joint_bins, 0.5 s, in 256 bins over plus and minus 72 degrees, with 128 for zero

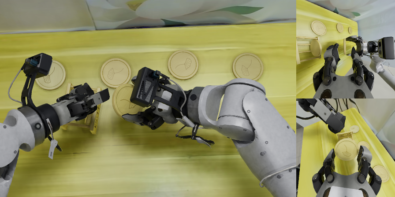R joints -55 -66 53 -85 -44 -39 41, 452 22 160, 21 86 -47, 95 -30 -13, 73. L joints 74 -67 -76 -104 13 16 -56, 455 86 199, 46 -73 -51, -9 -61 79, 35. Camera 223 -6 1163, 23 -1 -97, -4 -100 0

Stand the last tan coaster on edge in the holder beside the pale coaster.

128 128 128 128 128 128 128 124 128 122 135 134 133 126 135 67
